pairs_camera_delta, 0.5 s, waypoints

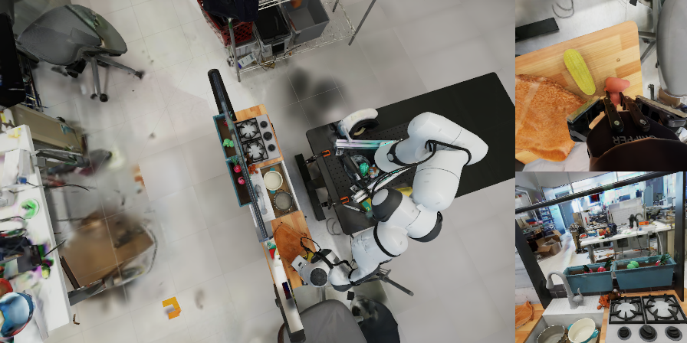R 240 553 1152, -3 36 93, 3 93 -36, 23. Camera 1360, 0 -16 -99

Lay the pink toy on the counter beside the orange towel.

position x=-7 y=+9 z=-5 rotation rx=-0.6 ry=-0.5 rz=+0.5 grip=-23
